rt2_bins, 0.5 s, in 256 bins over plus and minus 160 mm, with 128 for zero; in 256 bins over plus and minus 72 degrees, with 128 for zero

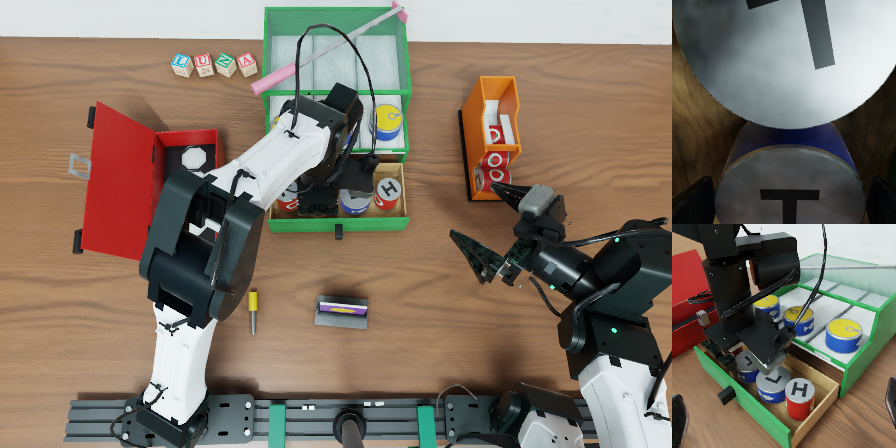R 276 -168 236, 66 73 -20, 74 -67 0, 94. L 380 54 39, 0 1 -100, -100 -3 0, 73. Camera 72 39 785, 32 -2 -95, 0 -100 3

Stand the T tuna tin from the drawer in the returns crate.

0 128 128 128 128 128 128 1 128 128 128 128 128 128 58
